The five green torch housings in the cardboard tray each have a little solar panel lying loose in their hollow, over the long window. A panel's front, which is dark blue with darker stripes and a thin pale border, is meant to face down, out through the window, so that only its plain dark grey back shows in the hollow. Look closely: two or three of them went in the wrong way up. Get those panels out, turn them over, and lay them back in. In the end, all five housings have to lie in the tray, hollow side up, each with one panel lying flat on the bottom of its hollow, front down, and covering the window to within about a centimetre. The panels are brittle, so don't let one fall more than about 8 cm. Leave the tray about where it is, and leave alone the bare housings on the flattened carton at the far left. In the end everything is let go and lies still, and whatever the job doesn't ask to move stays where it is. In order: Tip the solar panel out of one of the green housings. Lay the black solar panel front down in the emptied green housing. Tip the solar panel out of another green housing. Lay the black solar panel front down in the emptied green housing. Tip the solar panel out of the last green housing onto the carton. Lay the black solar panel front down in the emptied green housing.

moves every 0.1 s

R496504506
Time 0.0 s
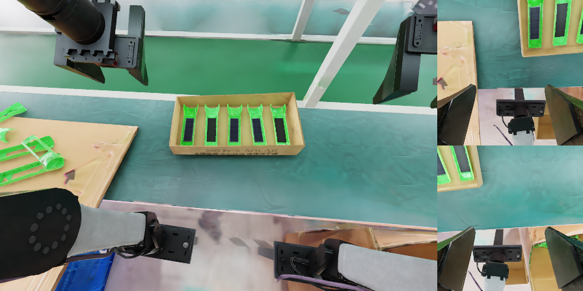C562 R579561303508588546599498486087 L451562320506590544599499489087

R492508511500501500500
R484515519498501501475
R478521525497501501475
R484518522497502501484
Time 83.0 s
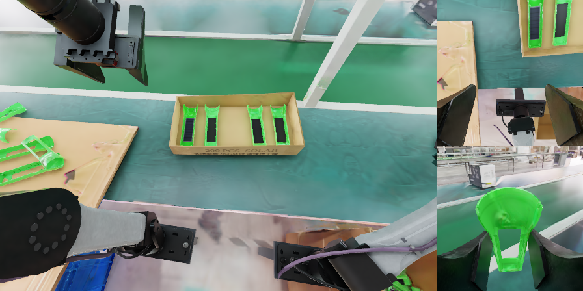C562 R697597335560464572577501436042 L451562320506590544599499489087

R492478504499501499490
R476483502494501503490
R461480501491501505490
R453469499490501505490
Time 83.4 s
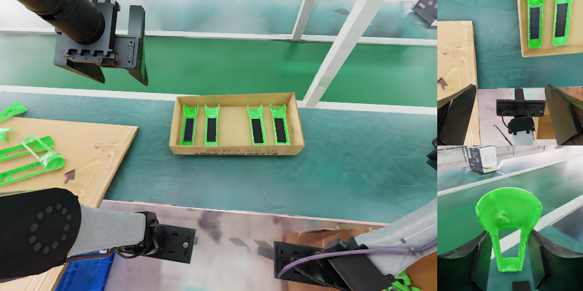C562 R690603335563477574576505436042 L451562320506590544599499489087

R452459498490501502490
R454464495490501502490
R455476493489501504490
R455487492488501506490
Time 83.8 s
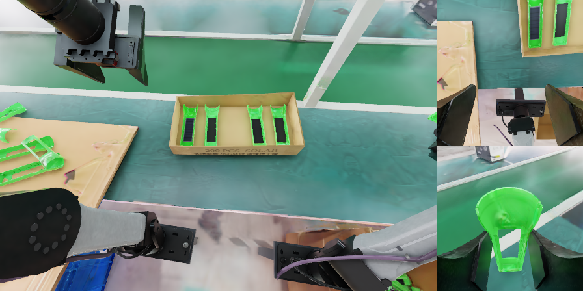C562 R676596335564489576577504436042 L451562320506590544599499489087

R454491493487500507490
R466489494490500504490
R466486493491499503490
R462487492490499504490
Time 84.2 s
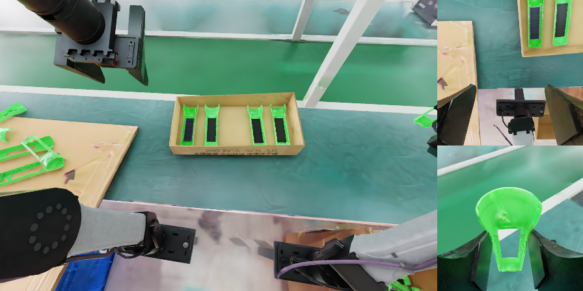C562 R666595335564500577577504436042 L451562320506590544599499489087

R454489490489498506490
R463485494492498503490
R463485493492497503490
R461490490490497504490
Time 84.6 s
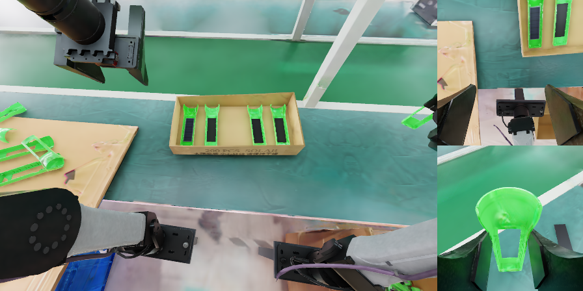C562 R653594334561513578578505438042 L451562320506590544599499489087

R452494488488496506490
R461490491491496503490
R461489491492496503490
R460493489490496504490
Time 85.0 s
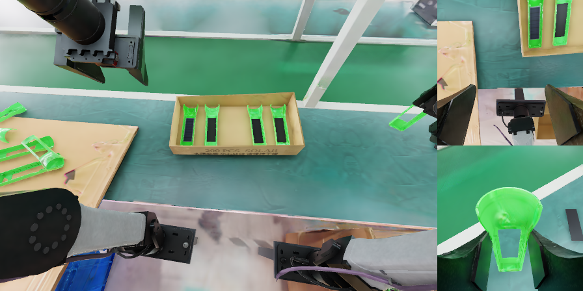C562 R642592334557524578580505440042 L451562320506590544599499489087

R452494487488495506490
R461492490492495504490
R462492489492495504490
R460494488491495505490
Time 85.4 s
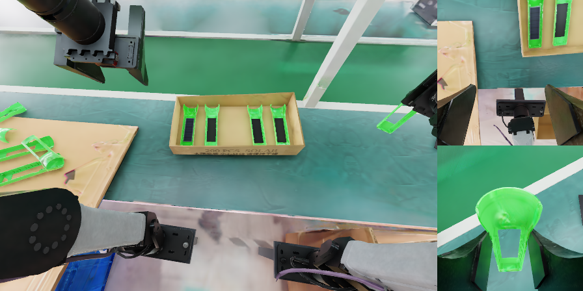C562 R630592333551535578582505444042 L451562320506590544599499489087

R453493487489494506490
R462488490493495503490
R464484490494495503490
R463482491494495504490
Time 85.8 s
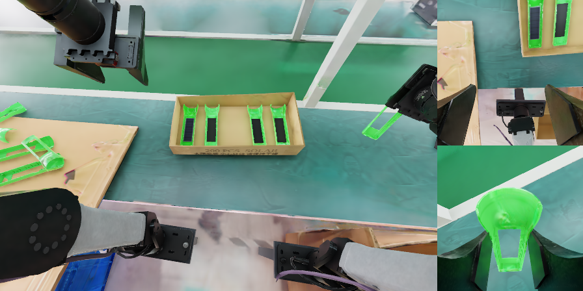C562 R619593331545545577585505448042 L451562320506590544599499489087

R457478492493494504490
R451474493494492505490
R451474492493493505490
R453479490492494505490
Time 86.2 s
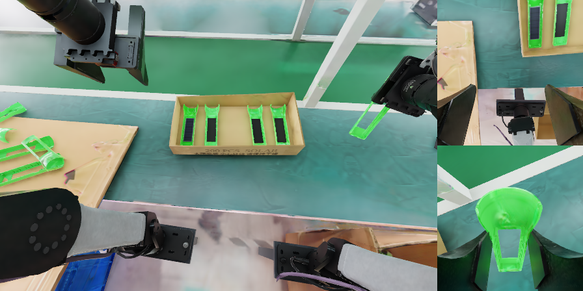C562 R604589331535556575589505455042 L451562320506590544599499489087

R453483490492494506490
R452485489492494506490
R454485489492495505490
R453484491492495505490
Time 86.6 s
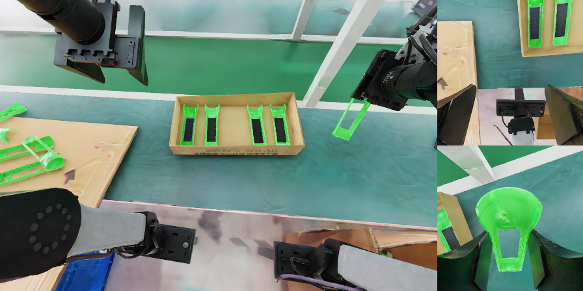C562 R590588331526565572592506461042 L451562320506590544599499489087

R454485493492495505490
R456488493492495505490
R456495494491495505490
R456502496489495505490
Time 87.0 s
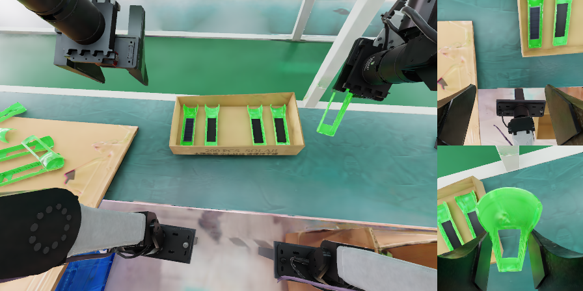C562 R575583332518570569595507468042 L451562320506590544599499489087

R456505497488496505490
R457505498489496504490
R458504498489496504490
R458503498490496504490
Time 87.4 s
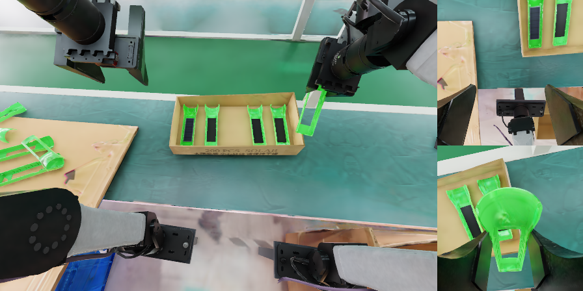C562 R560585334510578562596508475042 L451562320506590544599499489087

R458504499490496503490
R458506499489496503490
R459507500489496503490
R460508500489496502490
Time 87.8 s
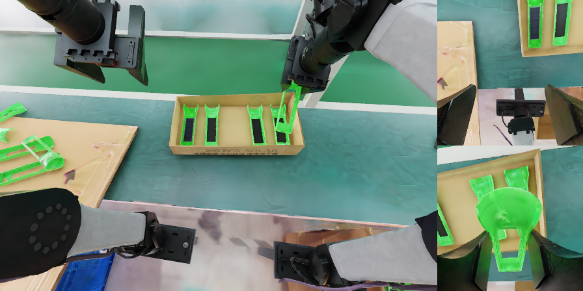C562 R544588337503584554598509481042 L451562320506590544599499489087

R460509499489496502490
R460509498488495502490
R460510498488495501490
R460511497487495501490
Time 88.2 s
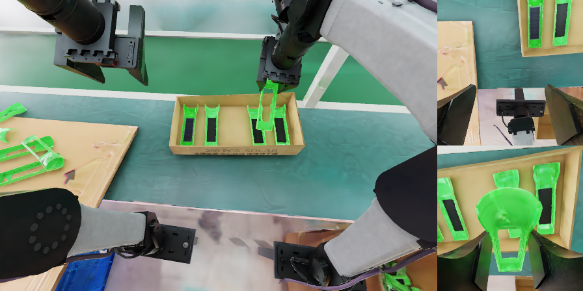C562 R530591341498588547599509487042 L451562320506590544599499489087

R460512496487495501490
R461514496487495501490
R464514495487495501490
R468513494487495501490
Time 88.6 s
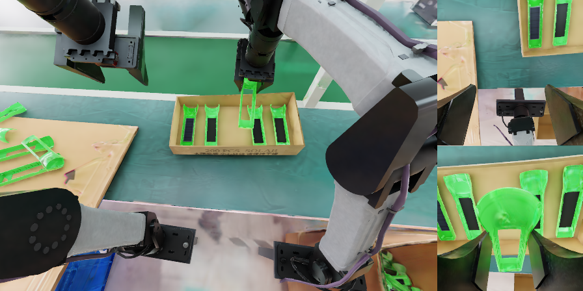C562 R517595345497592540599507492042 L451562320506590544599499489087

R479510490489497501490
R484510489490497501490
R488511488490498501490
R486511492491498502490
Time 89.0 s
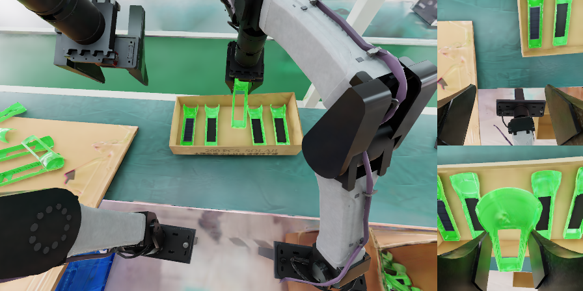C562 R513597346497593536600506493042 L451562320506590544599499489087

R486512492491497502490
R490510489492497502490
R493508489493498502490
R495508489493498502490
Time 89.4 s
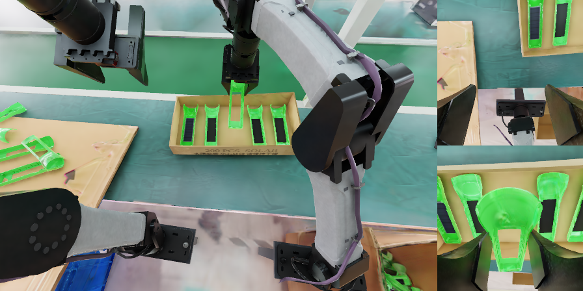C562 R510600347497594534600505494042 L451562320506590544599499489087

R495510490493498501490
R495513490493498501490
R495512490493498501490
R495508490494498502490
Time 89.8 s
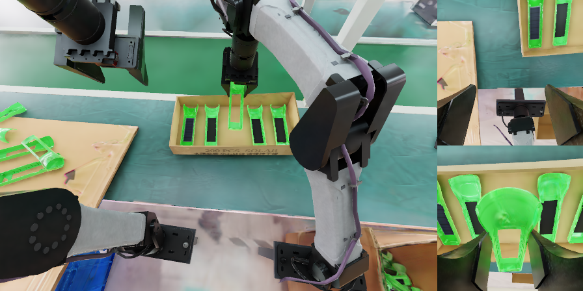C562 R510602347498595532600505494042 L451562320506590544599499489087

R495507490494498502490
R495506490494498502490
R495506490494498502490
R495505490495498502490
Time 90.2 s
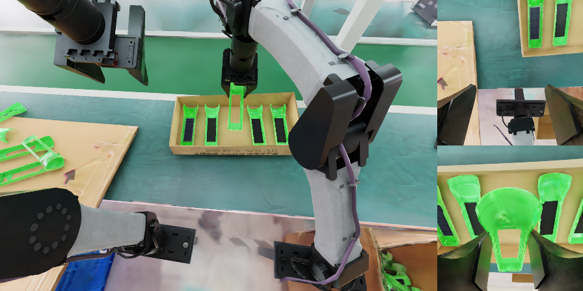C562 R510603347498595531600504494042 L451562320506590544599499489087

R495503489495498502490
R496502490496499502490
R497502492496499501490
R499502494
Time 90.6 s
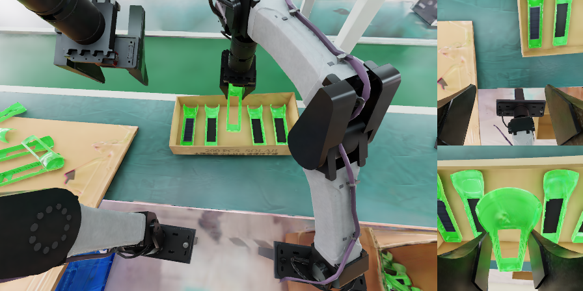C562 R509603346495596529600506495042 L451562320506590544599499489087

R500501496
hold
hold
hold
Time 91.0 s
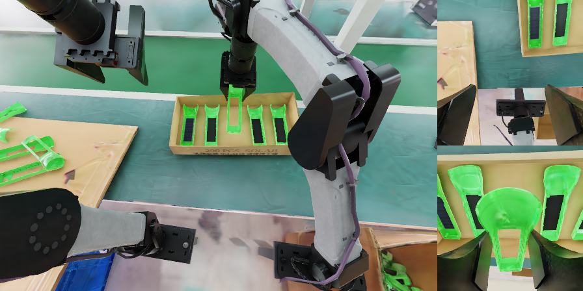C562 R509603345495596527600506495042 L451562320506590544599499489087

hold
hold
hold
hold
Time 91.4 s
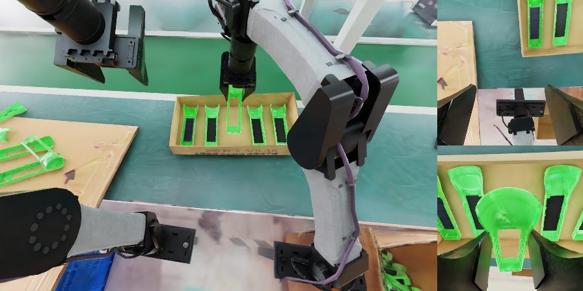C562 R509604345495596527600506495042 L451562320506590544599499489087

hold
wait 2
R500510500498500499490
R500519501496500498490
R500528500494500497490
